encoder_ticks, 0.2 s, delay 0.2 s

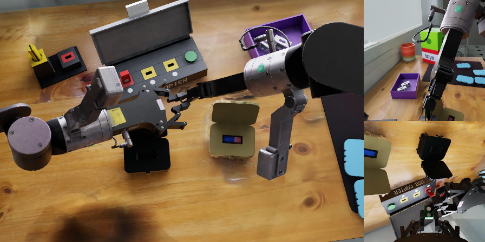R joints 103 50 -109 -110 -29 -31 28, 412 -32 190, 23 57 -79, -32 81 49, 15. L joints -71 59 101 -111 -64 -6 -11, 407 2 170, 35 -90 -28, -94 -35 -5, 12. Camera 125 14 812, 36 -2 -93, -5 -100 0
3219,2612,804,794,1717,1699,2371,15,1243,2724,3198,789,1324,1977,1921,12

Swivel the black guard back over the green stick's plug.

3103,2682,840,862,1644,1643,2137,0,1279,2713,3202,821,1341,1891,1912,6
